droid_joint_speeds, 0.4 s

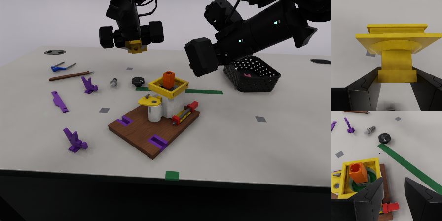R joints 37 89 34 15 -7 -1, 292 -67 140, 54 58 -61, 70 -71 -4, 28. L joints -30 120 83 -10 -19 -31, 496 117 108, 68 1 -74, 12 -99 10, 36. Camera -110 -2 301, 80 2 -60, 4 -100 2

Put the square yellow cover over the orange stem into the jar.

[-0.37, 0.06, 0.43, -0.75, -0.04, 0.06, 0.66, -0.03, -0.08, 0.58, -1.13, 0.35, -0.47, 0.70]
